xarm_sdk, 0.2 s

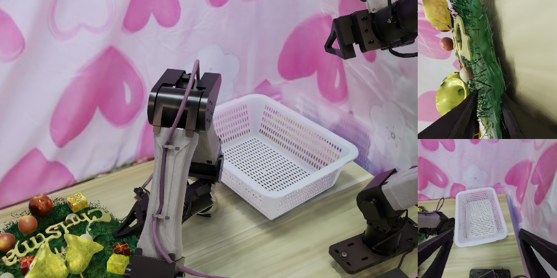R 154 -218 388, 79 1 -61, 1 -100 0, 90. L 245 206 15, 15 90 -42, -8 -41 -91, 26. Camera -502 380 752, 75 -36 -56, -44 -90 0
right.set_servo_cartesian([154.2, -218.5, 387.9, -179.6, -52.6, 0.0])
right.set_gripper_position(850)
left.set_servo_cartesian([244.5, 205.7, 15.0, -114.8, 0.5, -9.6])
left.set_gripper_position(244)

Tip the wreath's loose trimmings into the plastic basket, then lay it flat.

right.set_servo_cartesian([154.2, -219.5, 390.0, -179.6, -52.9, -0.3])
left.set_servo_cartesian([247.2, 208.8, 5.0, -117.4, -0.9, -8.5])
left.set_gripper_position(0)
